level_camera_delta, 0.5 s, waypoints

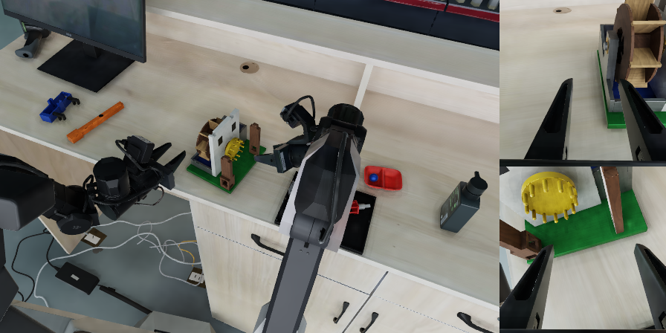R 52 634 555, -72 51 48, 66 28 70, 65. L -158 633 555, 55 5 83, 83 1 -55, 38. Camera 704, 1 78 63, 100 -2 0

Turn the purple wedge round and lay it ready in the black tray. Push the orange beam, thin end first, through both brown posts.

R595509469481512455472 L343493531495501510501
